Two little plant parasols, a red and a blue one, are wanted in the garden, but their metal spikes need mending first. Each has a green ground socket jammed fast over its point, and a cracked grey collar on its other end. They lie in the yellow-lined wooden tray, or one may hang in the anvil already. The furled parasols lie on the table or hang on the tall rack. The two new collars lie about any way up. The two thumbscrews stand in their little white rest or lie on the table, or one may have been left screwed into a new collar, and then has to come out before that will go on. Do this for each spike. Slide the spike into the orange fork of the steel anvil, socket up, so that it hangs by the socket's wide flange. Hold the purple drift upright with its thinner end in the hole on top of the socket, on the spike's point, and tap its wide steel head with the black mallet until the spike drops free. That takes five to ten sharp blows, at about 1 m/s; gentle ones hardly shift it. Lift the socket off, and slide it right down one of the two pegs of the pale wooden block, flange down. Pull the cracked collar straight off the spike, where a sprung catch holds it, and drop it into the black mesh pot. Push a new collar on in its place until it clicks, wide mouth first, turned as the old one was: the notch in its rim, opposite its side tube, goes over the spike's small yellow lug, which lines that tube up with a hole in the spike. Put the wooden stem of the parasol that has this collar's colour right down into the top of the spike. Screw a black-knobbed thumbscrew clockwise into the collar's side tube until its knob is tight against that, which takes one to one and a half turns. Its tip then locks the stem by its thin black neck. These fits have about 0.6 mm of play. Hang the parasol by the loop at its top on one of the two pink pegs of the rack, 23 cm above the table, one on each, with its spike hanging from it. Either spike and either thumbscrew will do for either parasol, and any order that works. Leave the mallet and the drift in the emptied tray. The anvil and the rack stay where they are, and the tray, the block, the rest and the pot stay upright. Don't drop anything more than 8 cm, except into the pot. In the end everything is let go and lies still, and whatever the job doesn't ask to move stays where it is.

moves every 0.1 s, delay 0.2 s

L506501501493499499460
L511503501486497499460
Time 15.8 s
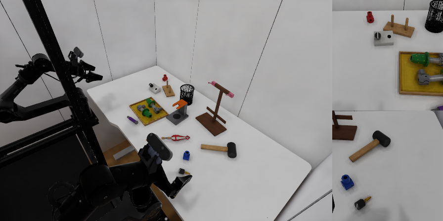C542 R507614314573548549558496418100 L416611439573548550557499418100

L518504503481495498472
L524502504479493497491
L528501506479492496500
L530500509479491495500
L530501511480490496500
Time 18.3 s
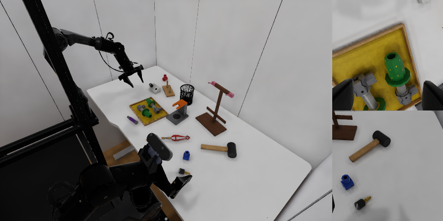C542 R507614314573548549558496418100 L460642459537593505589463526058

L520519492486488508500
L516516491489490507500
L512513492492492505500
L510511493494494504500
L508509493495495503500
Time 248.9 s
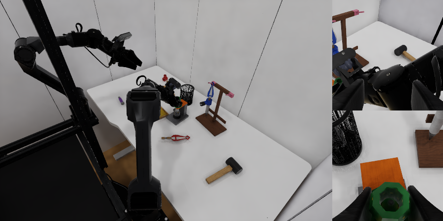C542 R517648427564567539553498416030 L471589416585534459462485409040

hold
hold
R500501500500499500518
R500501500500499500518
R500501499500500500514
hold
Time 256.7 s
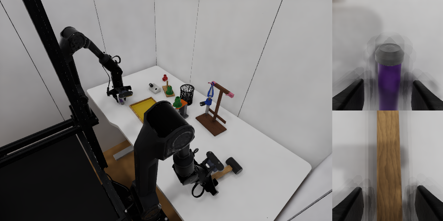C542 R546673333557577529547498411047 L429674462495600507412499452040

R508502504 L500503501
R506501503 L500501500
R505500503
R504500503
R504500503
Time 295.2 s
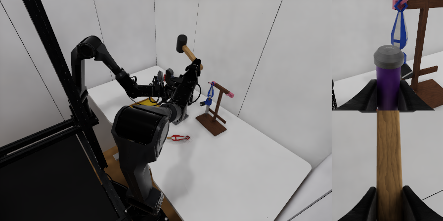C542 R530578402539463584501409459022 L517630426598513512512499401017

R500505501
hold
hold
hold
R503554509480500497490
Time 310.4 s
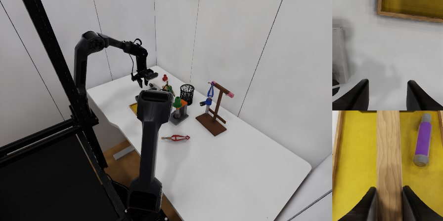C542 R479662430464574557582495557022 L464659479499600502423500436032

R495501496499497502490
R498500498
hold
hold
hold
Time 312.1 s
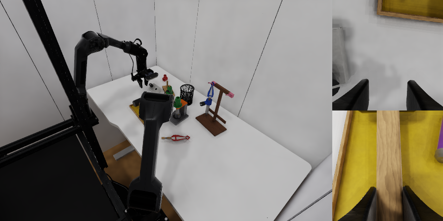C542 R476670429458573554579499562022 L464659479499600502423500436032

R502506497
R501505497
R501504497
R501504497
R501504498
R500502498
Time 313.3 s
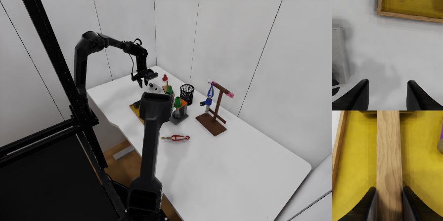C542 R476673428459574554579499561022 L464659479499600502423500436032

R500500500500500499512 L500500500500500500512
R501503499
R501504499
R501504499
R501503499
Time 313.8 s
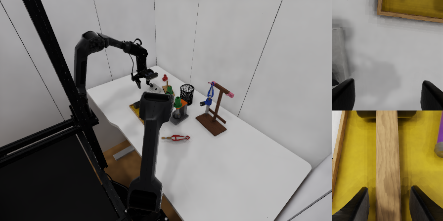C542 R477672428460573555579498561036 L464659479499600502423500436056

R502500497 L510496490499499497500
R503497494499500500500 L521493480499498493500
R505494492 L529489472498497490500
R504487487498499501500 L534487468497495487500
R504481483 L535487467496492486500
R502482482498498501500 L529489472497492488500
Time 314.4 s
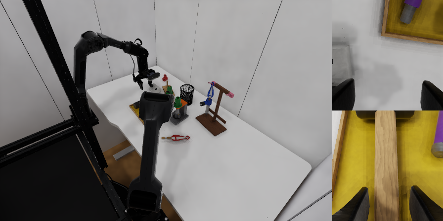C542 R477670428460573555579497561036 L468657475504600501424503435056

R490486478497496501500 L529489472495490487500
R478490475496494501500 L530487471494489486500
R479495478496495501500 L524489477495491488500
R477499478496494500500 L526487475495490488500
R477501476496494500500 L528485472494489487500
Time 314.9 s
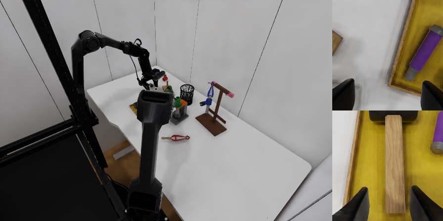C542 R477662422460574554578497562036 L481653463522597496435512425056

R482502479496495500500 L523487477494491489500
R486502480497495500500 L523485475494491489500
R488503480497495499500 L525483472493491488500
R489504481497496499500 L523484472493492488500
R489506478497495498500 L523482470492492488500
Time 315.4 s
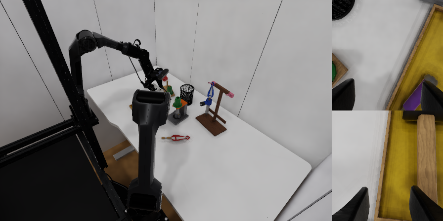C542 R471662416458576550575498566036 L489650455535593493445515417056

R490508475497495497500 L524480468492492488500
R491509474497494496500 L524480467492492489500
R492509476497495496500 L523479468491493489500
R492508478497495496500 L520480471490493491500
R493508481497496497500 L517482474491494492500
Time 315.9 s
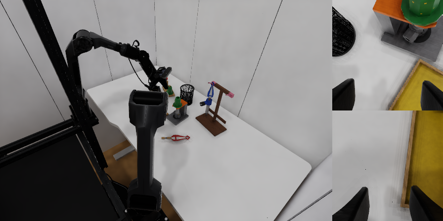C542 R467663408457579544571499570036 L499643441551585488458513410056

R494507484498497497500 L514484478492494493500
R495506486498498498500 L513485482493495494500
R495504489498498498500 L511487485493495495500
R496504490 L510489487494496496500
R496504491 L510489489495496497500
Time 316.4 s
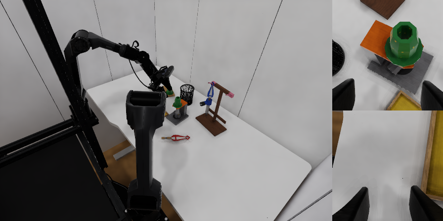C542 R465665402458581541569499572036 L504638433558580484465506406056

R497504491 L510489490495497497500
R497503492 L510488490495497496500
R496503492498499500500 L510489490496497496500
R496503493 L509490491496497497500
R497502493 L508491494497498497500
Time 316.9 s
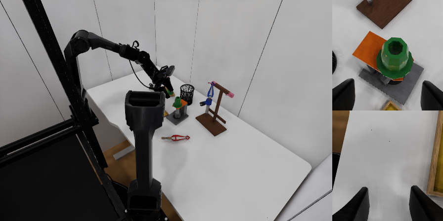C542 R464665401459582540568499573036 L506637429560577481470500405056

R498502494 L507492496499499497500
R498503494 L506493497
R498503494 L505493497
R498503494 L505494497
R498502496 L504494498
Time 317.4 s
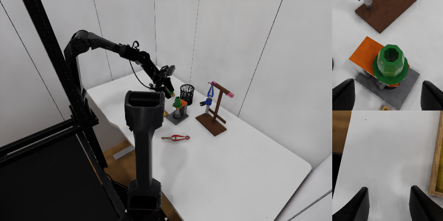C542 R464665400459582540568499573036 L507636428562576480472498404056

R498501497 L503496499
L502497500
L501499500
hold
hold
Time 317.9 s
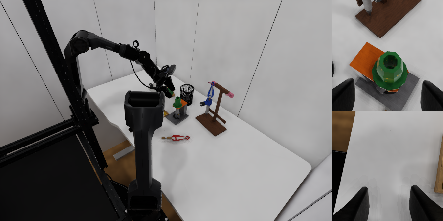C542 R463666399459582539568500574036 L508634428563575481472499404056

hold
L503505499500502500500
L507509499500504500500
L511514498500506501500
L512517498500507501500
L511518497500506501500
L509518496500505501500
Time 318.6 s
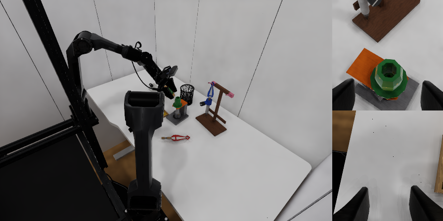C542 R463666399459582538568500574036 L511636427563574478469498405056

L508516497500503501500
L505511498
L505508498
L505508498
L505509498
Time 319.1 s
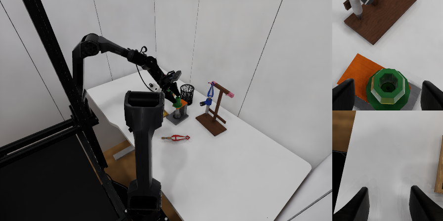C542 R463666399459582538568500574036 L515642425562575475465498406056

L505510498
L505510497
L505508498
L503506498
L501504499
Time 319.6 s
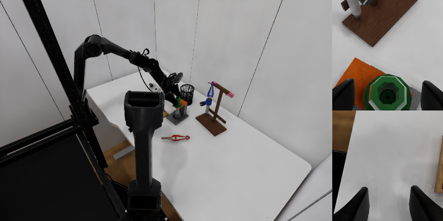C542 R463666399459582538568500574036 L517644425562575475465498406056

L500503500
L500503500
L500503500
L500503500
L500502500
hold
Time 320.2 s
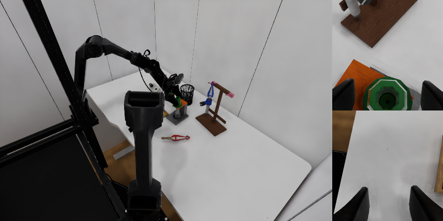C542 R463666399459582538568500574036 L517645424562575475464498407056

hold
hold
L499500500500500500460
L499500500500500500460
L499500500500500501460
L499501500500500501472
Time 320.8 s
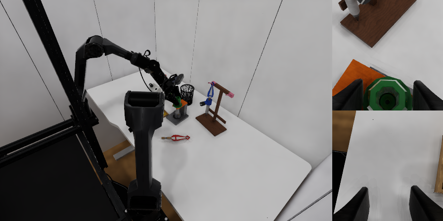C542 R463666399459582538568500574036 L517645424561575475464498407036

L499500500500500500472
L499500500500500500472
L499493500
L499486499
L499480499
L499476499
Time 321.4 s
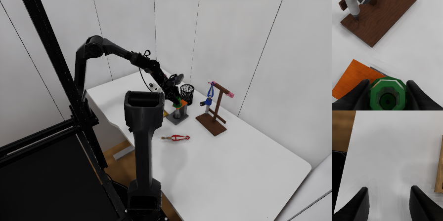C542 R463666399459582538568500574036 L517645424561575475464498407030

L499475499
L499476499
L497473505
L496469510499500500490
L494476525499499500490
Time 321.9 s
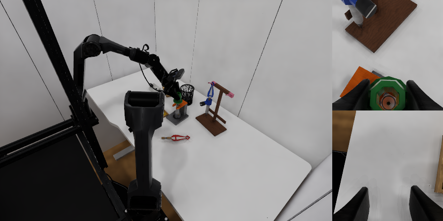C542 R463666399459582538568500574036 L518638425561575475464498407030

L493484538499497501490
L493491545500497501490
L494494544
L495499543500498500490
L496501541501498501490
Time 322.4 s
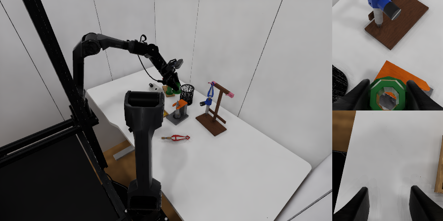C542 R463666399459582538568500574036 L516630436561575476467497406030

L496505541501497501490
L495507542500497501490
L495509541500496501490
L494511541499495500490
L493513540498494500490
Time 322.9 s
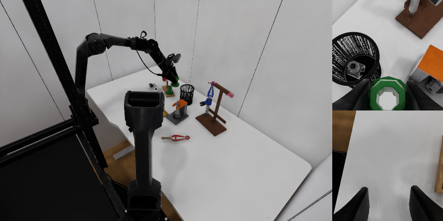C542 R463666399459582538568500574036 L515632454561576480471498404030

L493514541497494500490
L495509529498496500490
L494509529498495499490
L492510532498494499490
L491512535497493499490
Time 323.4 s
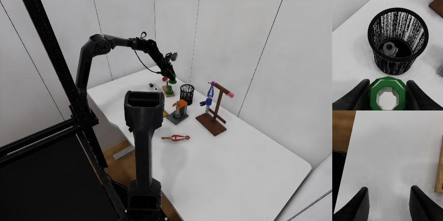C542 R463666399459582538568500574036 L512638470562577484479496402030

L489512541499492499490
L489510540500493498490
L491508536501494498490
L494505529501495497490
L495504524502496497490
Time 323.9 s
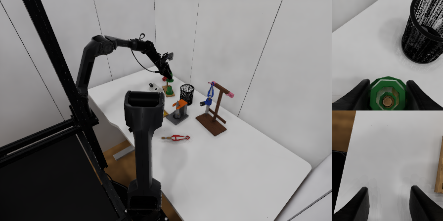C542 R463666399459582538568500574036 L508644484563576488488494401030

L496504521502496498490
L496504519502497498490
L497504517502497498490
L497502515502498498490
L498501514502497499490
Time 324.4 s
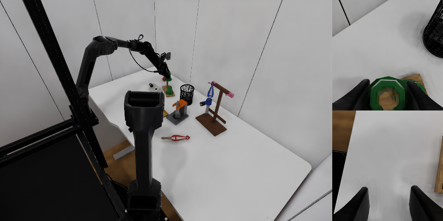C542 R463666399459582538568500574036 L506647491565576491492495400030

L498501513502498499490
L498502512502498499490
L498504511502498499490
L498503510
L499501507
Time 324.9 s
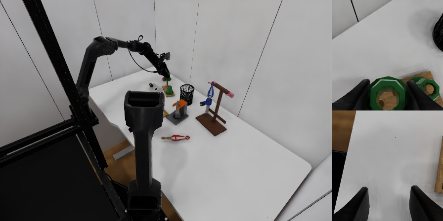C542 R463666399459582538568500574036 L505648495565576493493497400030

L499500505
L499500505
L499500505
L499500504
L499499504
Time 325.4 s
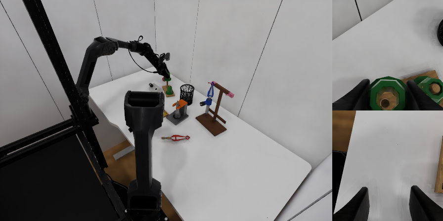C542 R463666399459582538568500574036 L505649496565576494494498400030

L499500502
hold
hold
hold
hold
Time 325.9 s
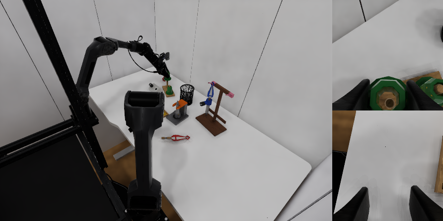C542 R463666399459582538568500574036 L505649497566575495495499400030

L500510498
L500519497
L501527497
L502528497
L502524498
L502519498
L502515498
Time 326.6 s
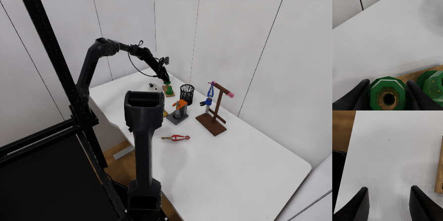C542 R463666399459582538568500574036 L504657497566575496496498400030

L502513498499501500490
L502511497
L502510497
L502509497
L501509497
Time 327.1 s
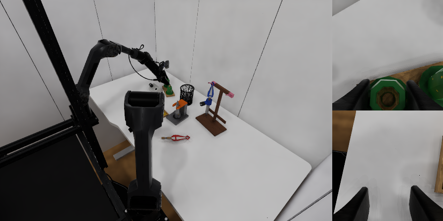C542 R463666399459582538568500574036 L504663497566575495495498400030

L501508497
L501506497
L501503497
L501502497
L501502497
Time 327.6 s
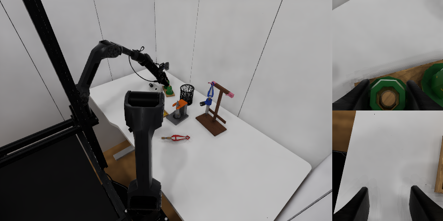C542 R463666399459582538568500574036 L504666497566575495495498400030

L501502497
L501501498
L501501498
L501500498
L501500498
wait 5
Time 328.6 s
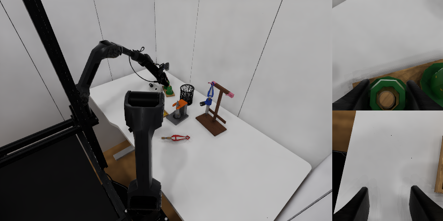C542 R463666399459582538568500574036 L505666496566575495495498400030

hold
L500500500500501500516
L500500500500501500516
L500500500500500500513
hold
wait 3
